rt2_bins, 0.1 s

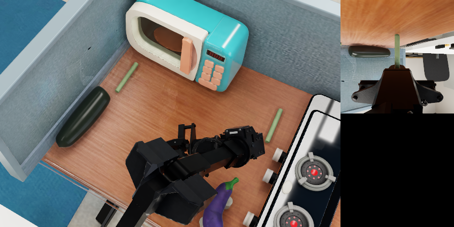R 288 32 76, -44 83 -34, -88 -47 1, 9. Camera -11 -160 857, 42 25 -87, 51 -86 0

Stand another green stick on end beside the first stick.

0 128 129 128 128 127 128 245
